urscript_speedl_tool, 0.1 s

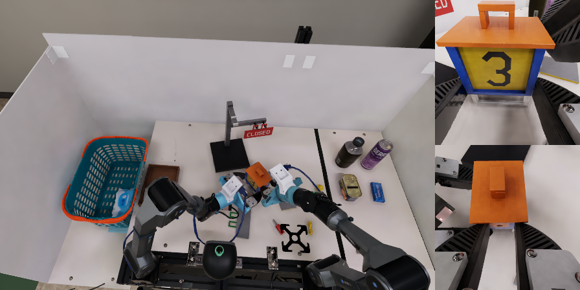R 200 855 409, -35 76 55, 84 -1 54, 31. L 141 908 438, 78 32 54, 57 0 -82, 80. Camera 952, 1 82 57, 100 -1 0

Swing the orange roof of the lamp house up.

speedl(in_tool([0.053, -0.006, -0.032, 0.00, 0.00, 0.00]), a=5) # right
rq_move(171) # right
speedl(in_tool([0.017, -0.011, -0.001, 0.02, 0.13, 0.00]), a=5) # left
rq_move(152) # left
